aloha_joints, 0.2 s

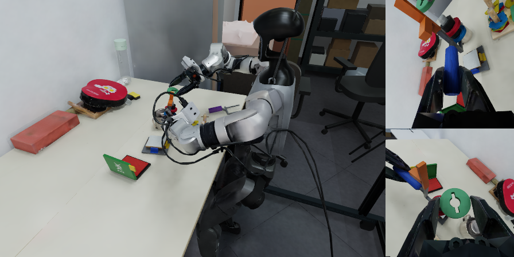R joints -81 -32 35 -19 101 66 -49, 319 70 247, 66 61 -45, 75 -59 30, 44. L joints -65 107 -87 2 -28 -51 -16, 295 193 193, 59 -71 -38, -59 -6 -81, 20. Camera -16 792 627, 28 -77 -57, -94 -35 0
[-1.135, 1.874, -1.518, 0.041, -0.488, -0.886, -0.279, 0.24, -1.417, -0.552, 0.614, -0.337, 1.755, 1.150, -0.858, 0.53]

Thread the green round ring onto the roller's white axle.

[-1.135, 1.874, -1.518, 0.041, -0.488, -0.886, -0.279, 0.09, -1.450, -0.493, 0.654, -0.334, 1.694, 1.133, -0.895, 0.29]
